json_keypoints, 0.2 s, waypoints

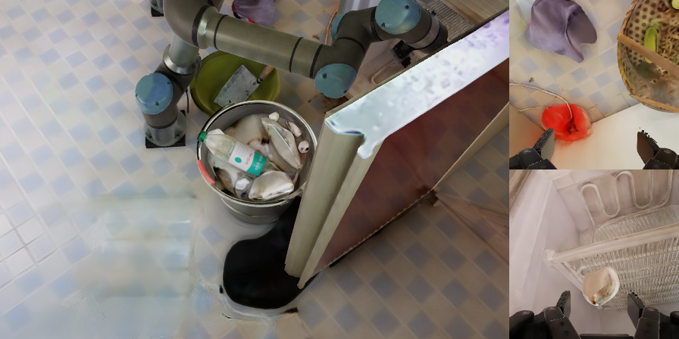R 791 -431 491, 70 24 -67, -29 96 4, 64. L 377 366 443, 50 -1 -87, -1 100 -2, 87. Camera 248 -1149 1339, 3 44 -90, 100 -7 0
{"right": {"points": [706.9, -460.3, 571.1, 803.3, -471.1, 489.0, 778.7, -391.1, 492.3]}, "left": {"points": [316.6, 368.0, 546.7, 375.9, 419.9, 441.6, 377.1, 312.8, 443.9]}}

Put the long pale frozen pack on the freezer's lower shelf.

{"right": {"points": [608.2, -465.6, 532.6, 676.5, -510.7, 435.5, 689.5, -428.6, 442.3]}}
